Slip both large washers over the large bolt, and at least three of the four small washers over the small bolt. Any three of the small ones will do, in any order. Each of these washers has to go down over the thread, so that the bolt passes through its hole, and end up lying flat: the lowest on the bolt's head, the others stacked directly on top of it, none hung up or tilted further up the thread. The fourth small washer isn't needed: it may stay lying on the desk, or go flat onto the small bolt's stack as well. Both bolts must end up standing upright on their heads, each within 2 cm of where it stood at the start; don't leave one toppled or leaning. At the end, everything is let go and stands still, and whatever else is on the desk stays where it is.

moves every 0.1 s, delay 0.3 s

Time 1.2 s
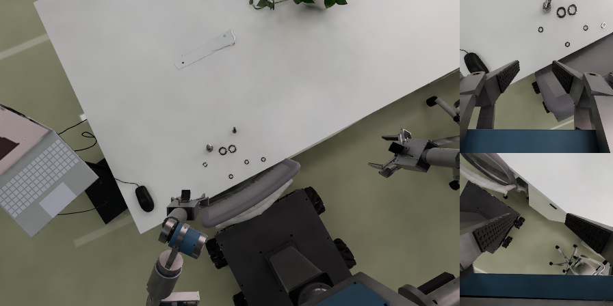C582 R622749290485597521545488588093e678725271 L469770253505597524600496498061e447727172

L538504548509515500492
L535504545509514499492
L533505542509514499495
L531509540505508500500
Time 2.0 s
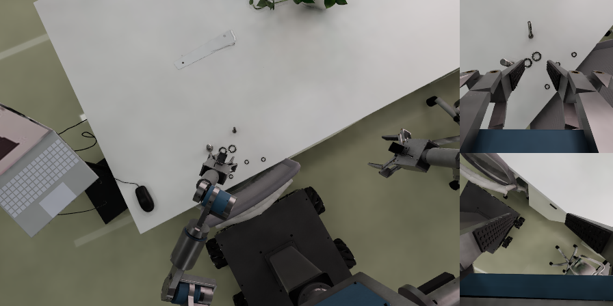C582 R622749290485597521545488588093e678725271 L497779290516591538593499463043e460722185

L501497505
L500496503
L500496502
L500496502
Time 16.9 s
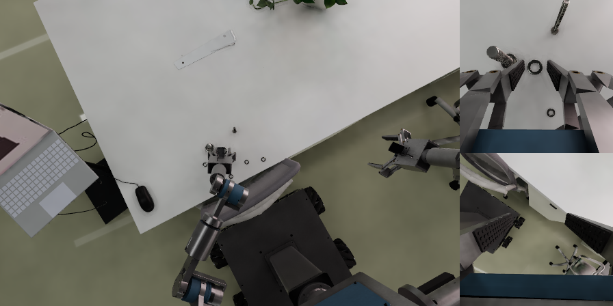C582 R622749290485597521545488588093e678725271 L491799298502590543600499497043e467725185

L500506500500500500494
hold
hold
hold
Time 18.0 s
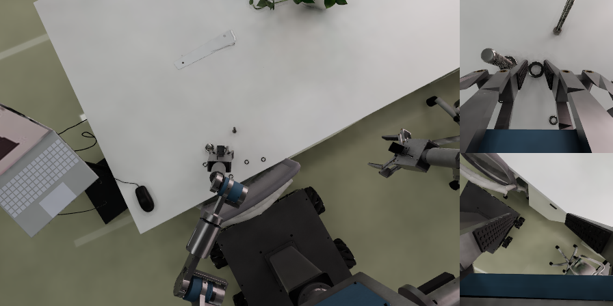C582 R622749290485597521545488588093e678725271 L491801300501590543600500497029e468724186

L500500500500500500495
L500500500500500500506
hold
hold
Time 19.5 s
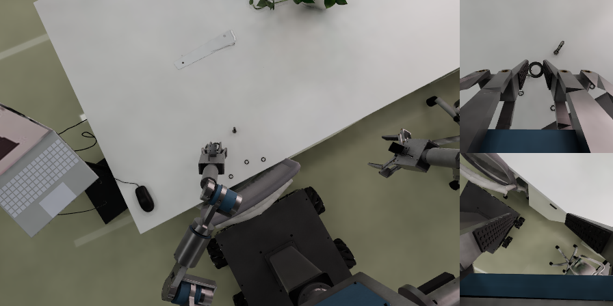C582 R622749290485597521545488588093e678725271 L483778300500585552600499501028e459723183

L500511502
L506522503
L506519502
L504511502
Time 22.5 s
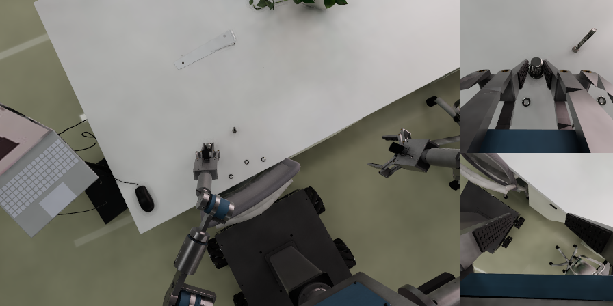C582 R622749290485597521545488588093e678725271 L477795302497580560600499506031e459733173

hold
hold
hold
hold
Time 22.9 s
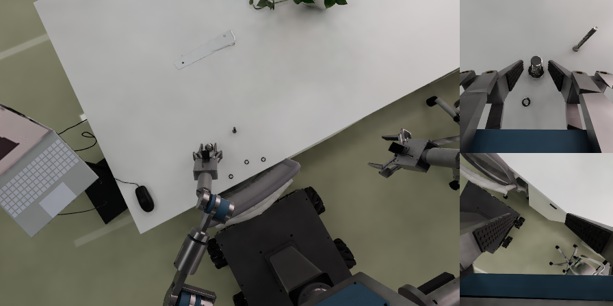C582 R622749290485597521545488588093e678725271 L477796302497580560600499506048e459733173

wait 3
L501492496500500500495
L501485493499501500495
L501472486498502500492
L499461479498502500492
L506467480498503501492
L513477482497504501492
L532489482494507501492
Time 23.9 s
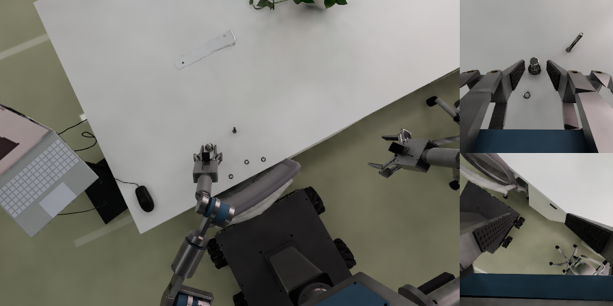C582 R622749290485597521545488588093e678725271 L478786298498581559600499504041e457732173

L548498482492509501494
L556500482492510500500e528498516
L556501481492510501500e530497516
L545508487494508500500
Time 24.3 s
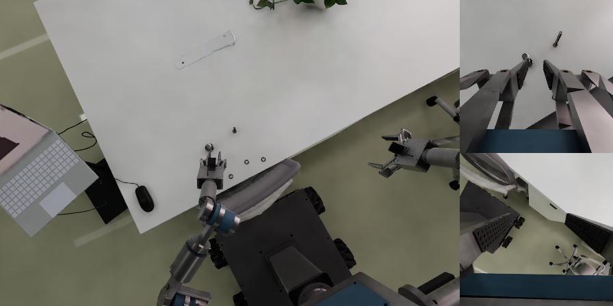C582 R622749290485597521545488588093e678725271 L484778291501584554600501498030e455730175

L533515494496505500500
L522523501
L517528505
L513530506
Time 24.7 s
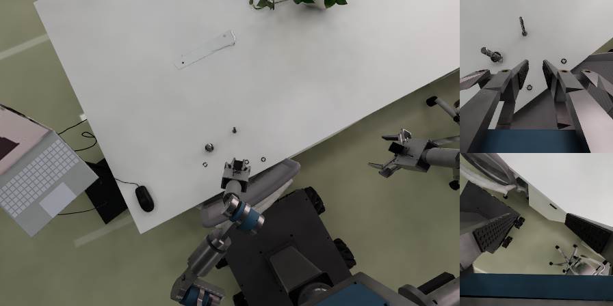C582 R622749290485597521545488588093e678725271 L507780284508589544599499483028e466729181

L511530506
L509521504
L506513502e511505497
L502505501e508504498
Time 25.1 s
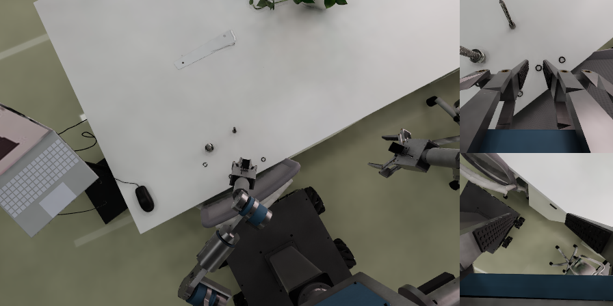C582 R622749290485597521545488588093e678725271 L514793286508590542598500482028e471730182

hold
hold
hold
L499504501500500500495
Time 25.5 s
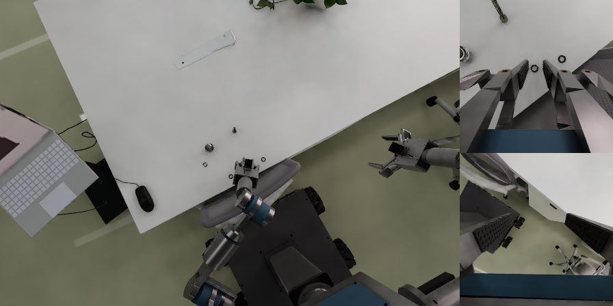C582 R622749290485597521545488588093e678725271 L517798287508590542598499482028e475732181

L498507503500500500495
L499508502500500500492
L500507501500500500492
L500506502500500500494
L500506502
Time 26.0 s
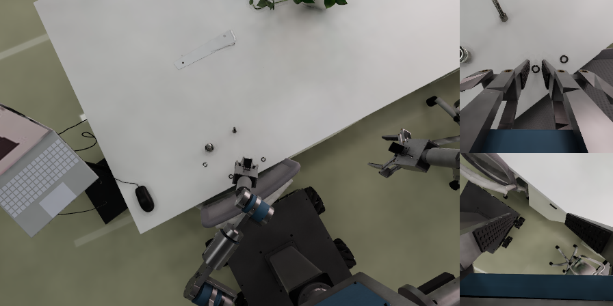C582 R622749290485597521545488588093e678725271 L516799287508590542598500482022e475732181

L500503501
hold
hold
hold
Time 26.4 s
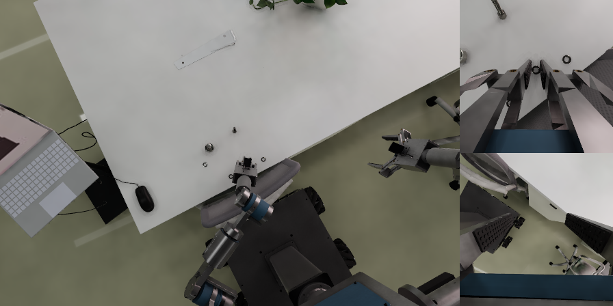C582 R622749290485597521545488588093e678725271 L516802288508590542598500482016e475732181

L500500500500500500495
L500500500500500500495
L500500500500500500494
L500500500500500500495
L500500500500500500495
L500500500500500500495
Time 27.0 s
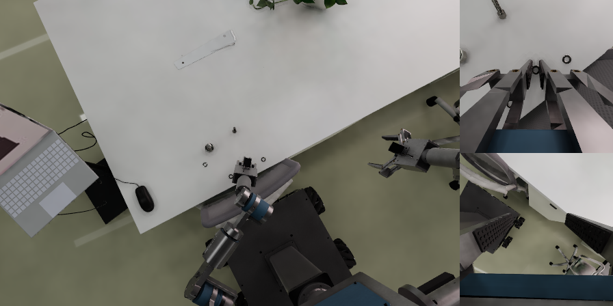C582 R622749290485597521545488588093e678725271 L516802288508590542598500482012e475732181

L500500500500500500506
hold
hold
hold
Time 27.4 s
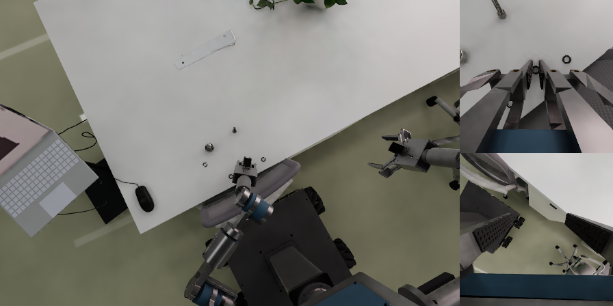C582 R622749290485597521545488588093e678725271 L516802288508590542598500482011e475732181

L500493500
L500486500
L497473506
L495462512
L490460524503498499500
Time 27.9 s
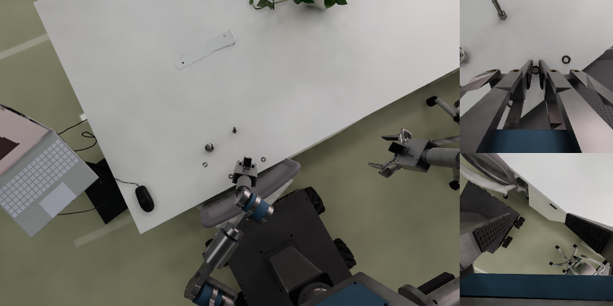C582 R622749290485597521545488588093e678725271 L516800288508590542598500482011e475732182

L485464533506497499500
L480470541508496499500
L477474546509496499500
L478478543508496499500e489476514
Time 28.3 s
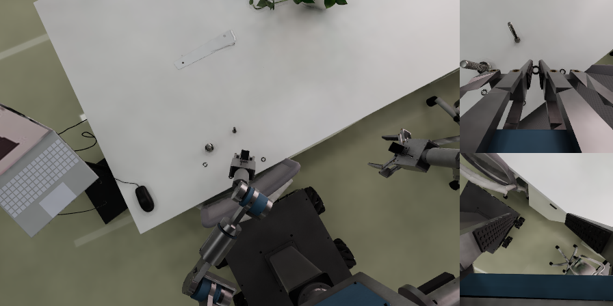C582 R622749290485597521545488588093e678725271 L512786295507589545599500484011e474725187

L480481539506496499500e490474514
L486491528504498499500
L494500518503499499500
L503513508
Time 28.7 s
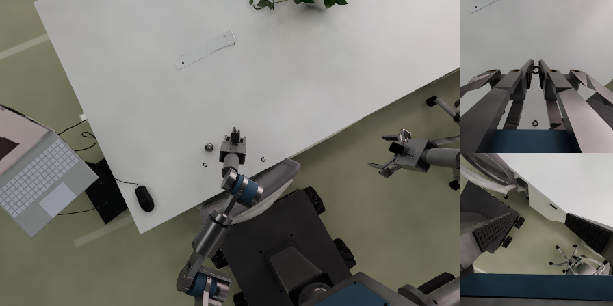C582 R622749290485597521545488588093e678725271 L503775313506583555599500490011e471718191

L507521504
L506518502e503498502
L505511501e500497502
L502504500
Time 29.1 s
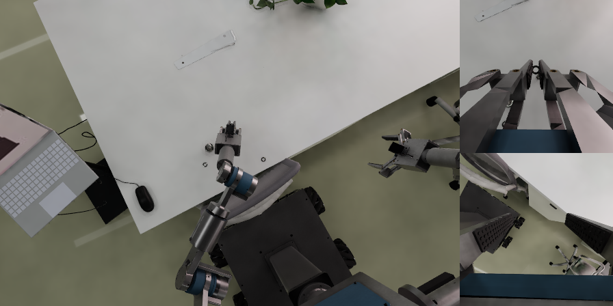C582 R622749290485597521545488588093e678725271 L501777320506581558600500491011e472714194

hold
hold
hold
hold
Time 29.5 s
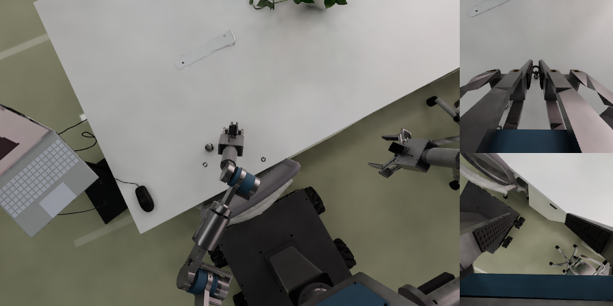C582 R622749290485597521545488588093e678725271 L503781320506581558600500491011e472714194

L500503498
L501506496
L501507498
L502507500
L502504500
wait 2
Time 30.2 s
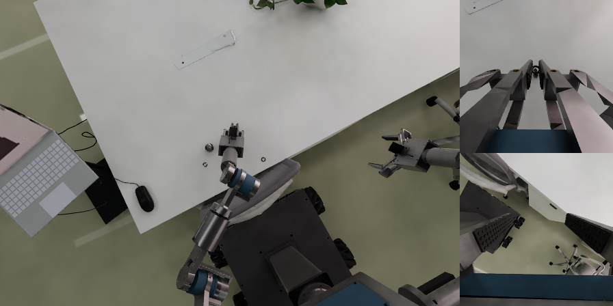C582 R622749290485597521545488588093e678725271 L503783319506581558600499491011e472715193

hold
L500503501
L500505502
L500506502
L500507502
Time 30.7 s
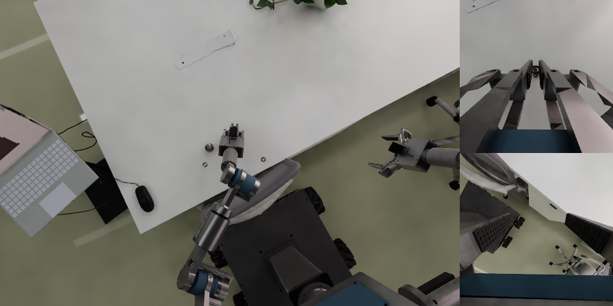C582 R622749290485597521545488588093e678725271 L503784320506581558600500491011e473715193

L500504501
hold
hold
hold
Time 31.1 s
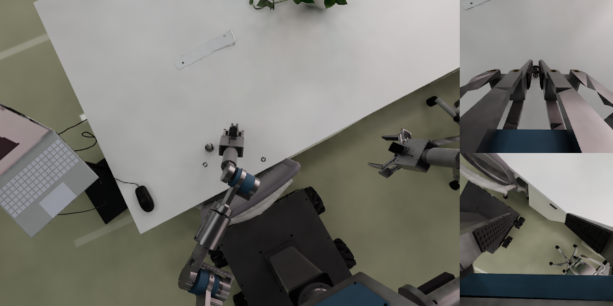C582 R622749290485597521545488588093e678725271 L503787320505581558600499492011e474715193

L500505500
L500510500
L501518500
L501524500
L500521499
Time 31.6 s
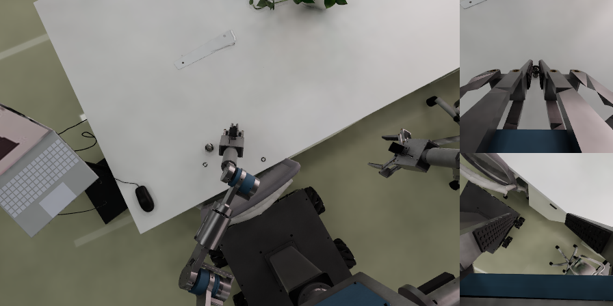C582 R622749290485597521545488588093e678725271 L503788320506581558600499492011e474716193

L500516500
L501508500500500500523
L501502500500500500523
L501500500500500500516
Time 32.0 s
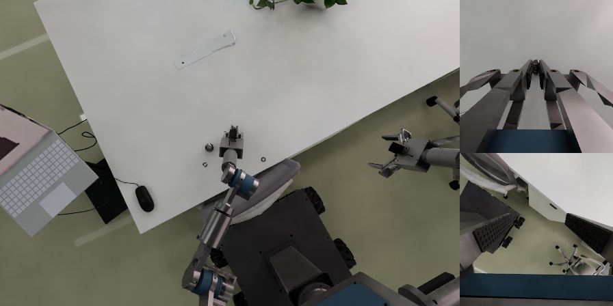C582 R622749290485597521545488588093e678725271 L503797320506581558600499492011e476717193

hold
hold
hold
hold
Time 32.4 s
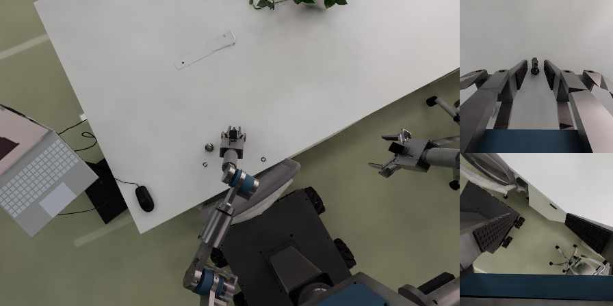C582 R622749290485597521545488588093e678725271 L503798320505581558600499491032e476717193

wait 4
L499493497500500500495
L499486494499499500495
L498473487499499500495
L497461482499499500500
L490468480498498500500
L487478479497497500500
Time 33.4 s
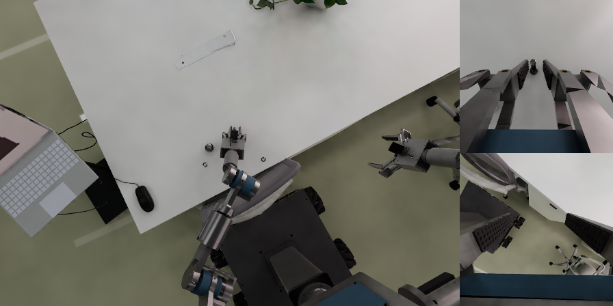C582 R622749290485597521545488588093e678725271 L504795319506581558600499492028e475718192

L474493471496496501500
L463503464495495501500
L455510459494495500500
L455509457494495500500
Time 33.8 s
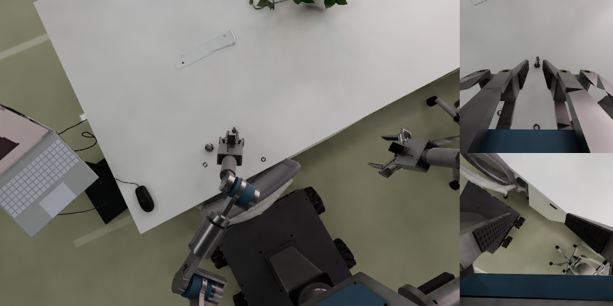C582 R622749290485597521545488588093e678725271 L500781310503583556600499495027e467720188

L455509458494494500500e480517475
L457509460494494500500e484516475
L471514472495496500500
L482518483497498501500
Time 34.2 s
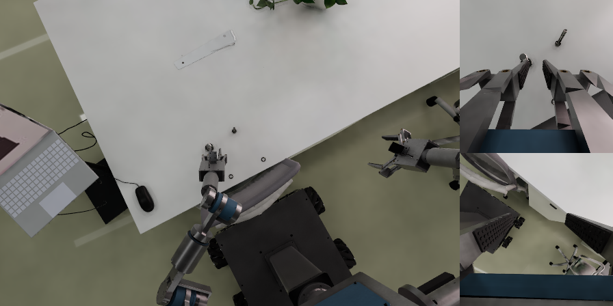C582 R622749290485597521545488588093e678725271 L484783294500587550600500501027e456725180

L496523496
L505527505
L507520506
L504512503
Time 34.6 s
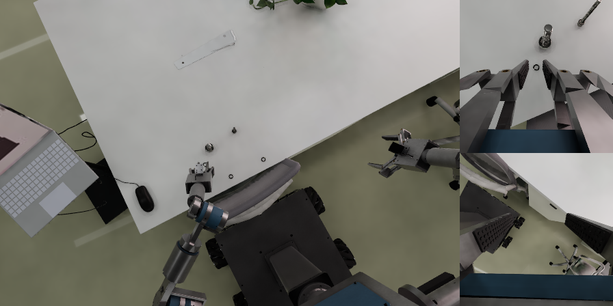C582 R622749290485597521545488588093e678725271 L472790281497590543600500508027e452730172

L502505502
hold
hold
hold
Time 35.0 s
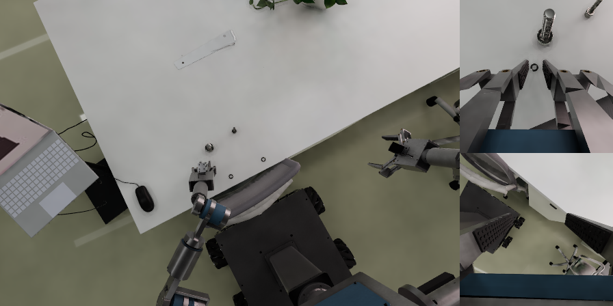C582 R622749290485597521545488588093e678725271 L473797283496590543600500508027e454732172

hold
L498503501500500500495
L496507503500500500495
L497507503500500500492
L498506503500500500492
L499506502500500500494
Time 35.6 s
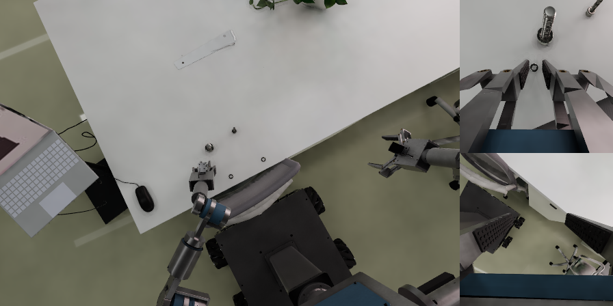C582 R622749290485597521545488588093e678725271 L473799284496590543600500508024e454732172

L500506501
L500503501
hold
hold
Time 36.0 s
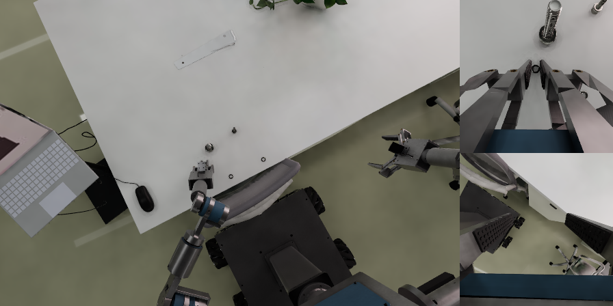C582 R622749290485597521545488588093e678725271 L472801285496590543600500508015e454732172

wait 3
L500500500500500500495
L500501500500500500495
L500500500500500500494
L500500499500500500495
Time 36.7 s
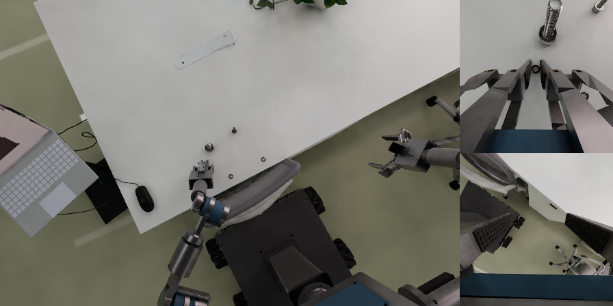C582 R622749290485597521545488588093e678725271 L472802285496590543600500508014e455732172

L500501499500500500495
L500500500500500500495
L500500500500500500506
hold
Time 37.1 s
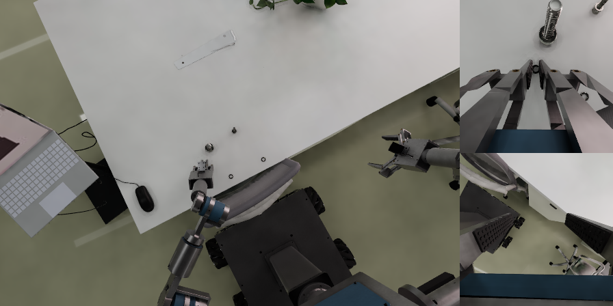C582 R622749290485597521545488588093e678725271 L472801285496590543600500508011e455732172

hold
hold
L500492500
L500485500
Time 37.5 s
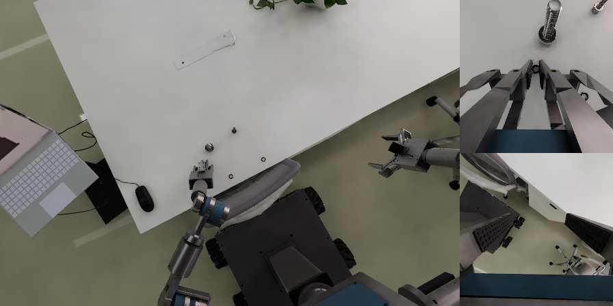C582 R622749290485597521545488588093e678725271 L472801285496590543600500508011e455732172

L506471507
L511460513
L521460524504503500500
L528465532507506500500
L535473539507507499500
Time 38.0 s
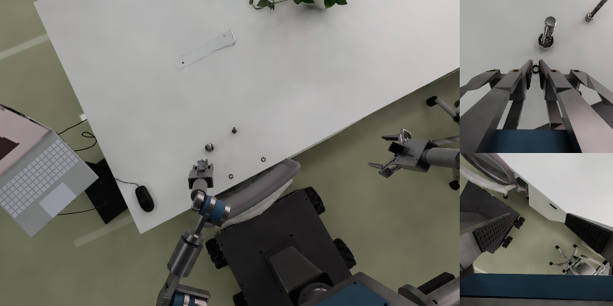C582 R622749290485597521545488588093e678725271 L473793286496590542600501508012e455729175

L538477543507507499500
L539479542507506500500
L537480541507506500500
L529488531505505500500
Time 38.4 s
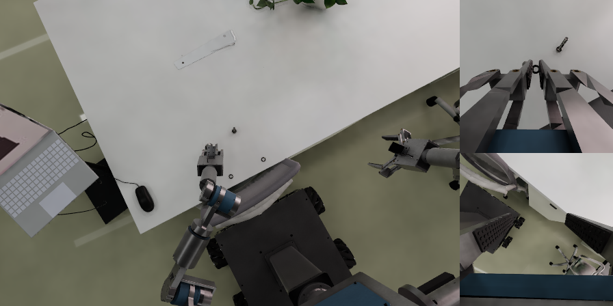C582 R622749290485597521545488588093e678725271 L483781298499587549600500502011e459724183

L521495521504503499500
L514510512
L511522505e506499502
L507519502e503499502
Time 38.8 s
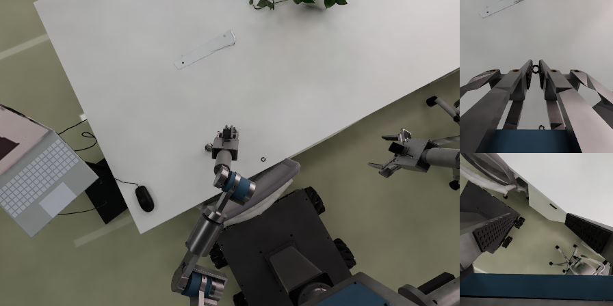C582 R622749290485597521545488588093e678725271 L498774316505582557600499493012e469716192

L504511502
L502505501
hold
hold
